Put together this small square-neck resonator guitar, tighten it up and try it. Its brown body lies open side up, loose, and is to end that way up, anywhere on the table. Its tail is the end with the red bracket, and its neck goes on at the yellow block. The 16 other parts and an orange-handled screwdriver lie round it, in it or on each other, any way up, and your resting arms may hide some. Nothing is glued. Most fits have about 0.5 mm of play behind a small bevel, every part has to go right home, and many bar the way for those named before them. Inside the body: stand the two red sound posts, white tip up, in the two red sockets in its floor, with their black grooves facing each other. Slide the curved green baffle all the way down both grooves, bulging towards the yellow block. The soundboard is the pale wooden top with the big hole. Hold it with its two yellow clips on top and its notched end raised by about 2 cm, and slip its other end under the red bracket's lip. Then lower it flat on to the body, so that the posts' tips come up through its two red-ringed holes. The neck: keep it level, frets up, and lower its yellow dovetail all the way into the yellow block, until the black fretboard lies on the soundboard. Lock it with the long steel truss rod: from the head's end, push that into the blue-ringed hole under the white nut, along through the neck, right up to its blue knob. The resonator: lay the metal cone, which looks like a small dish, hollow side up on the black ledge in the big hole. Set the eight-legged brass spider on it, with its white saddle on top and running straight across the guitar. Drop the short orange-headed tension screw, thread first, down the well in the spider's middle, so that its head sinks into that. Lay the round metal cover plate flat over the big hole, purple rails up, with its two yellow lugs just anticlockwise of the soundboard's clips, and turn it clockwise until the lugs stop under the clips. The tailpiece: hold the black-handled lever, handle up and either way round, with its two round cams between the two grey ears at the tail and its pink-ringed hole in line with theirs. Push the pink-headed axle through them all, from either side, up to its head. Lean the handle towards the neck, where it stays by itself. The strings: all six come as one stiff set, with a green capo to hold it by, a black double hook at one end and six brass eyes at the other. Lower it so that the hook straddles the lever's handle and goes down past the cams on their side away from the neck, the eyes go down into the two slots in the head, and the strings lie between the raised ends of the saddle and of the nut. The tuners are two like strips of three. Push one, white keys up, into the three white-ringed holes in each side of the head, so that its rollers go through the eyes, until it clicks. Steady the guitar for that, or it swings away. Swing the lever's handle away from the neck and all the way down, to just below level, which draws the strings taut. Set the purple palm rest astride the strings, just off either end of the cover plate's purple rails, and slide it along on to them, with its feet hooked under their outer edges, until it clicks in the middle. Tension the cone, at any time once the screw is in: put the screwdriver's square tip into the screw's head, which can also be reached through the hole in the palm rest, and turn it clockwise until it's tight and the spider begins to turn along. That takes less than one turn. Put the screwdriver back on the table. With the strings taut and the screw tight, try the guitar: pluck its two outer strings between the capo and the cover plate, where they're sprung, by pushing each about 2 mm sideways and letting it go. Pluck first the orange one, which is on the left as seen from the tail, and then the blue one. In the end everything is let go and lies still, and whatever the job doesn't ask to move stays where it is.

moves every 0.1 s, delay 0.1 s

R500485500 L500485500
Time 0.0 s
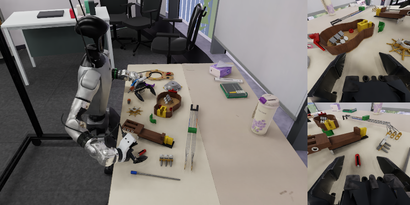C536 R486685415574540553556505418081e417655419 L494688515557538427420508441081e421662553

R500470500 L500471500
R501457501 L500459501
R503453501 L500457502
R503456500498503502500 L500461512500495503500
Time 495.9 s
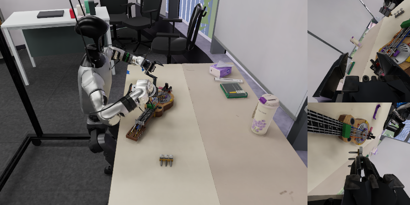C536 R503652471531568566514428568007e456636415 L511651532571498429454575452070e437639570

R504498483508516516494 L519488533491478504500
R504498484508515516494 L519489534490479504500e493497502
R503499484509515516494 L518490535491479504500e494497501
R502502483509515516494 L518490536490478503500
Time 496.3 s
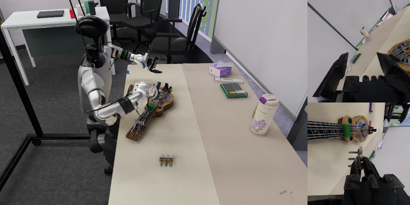C536 R504653466530568567540428556007e454634413 L517647543586495449464566434070e435636571

R502503483509515516494 L516492536491478504500
R502503484509515516494 L515494536491479504500
R501504484509515516494 L513496536491479505500
R500506484508515516494 L512497536491479505500
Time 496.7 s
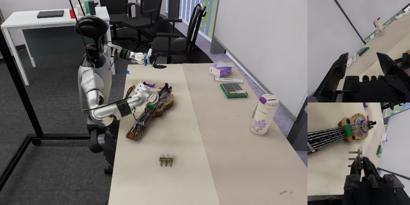C536 R504655461529568568563433540007e450634412 L522645554596496472479556420070e434635571

R500507484508515515494 L510498535491479505500
R500508484508516515494 L508501534490480506500
R499509484509516515494 L507501532490480506500
R499510484509516515494 L506502530490481507500
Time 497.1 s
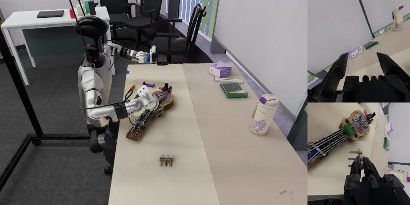C536 R503659455528567568581445522007e447633411 L526646565600501496496544411070e435633571

R498511484508516515494 L505504528490481507500
R497512484508516515494 L503507525489482508500
R496514484507516515494 L502508523489482509500
R496516483507516514494 L501506515493488506500
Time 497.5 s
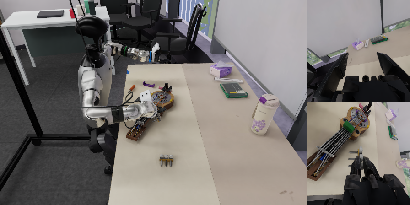C536 R502664450527567569592461501007e444633410 L527648573598511516512532406070e436633571

R495517483506516514494 L500502509497494503500
R493519482506517514494 L500499505
R492520481505517514494 L500497504
R491519482505517513494 L500497504
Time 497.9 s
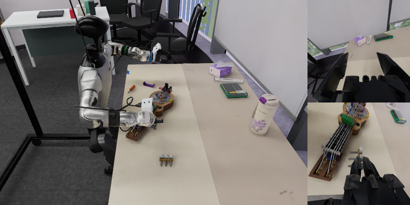C536 R499672445528567568596480481007e441633409 L527650574597515520515529406070e437633571

R492517484504515511494 L500496504
R493513486502512509494 L500497504
R494510488501509506494 L500498503
R494509490501508505494e493502500
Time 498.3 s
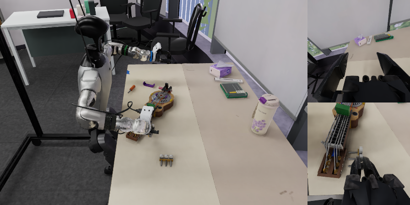C536 R496678440530569566594492466007e438634409 L527649575597514521516529406070e437632571

R495507491501506504494
R497505493501505503494
R497505493500504503494
R496506494500505503494
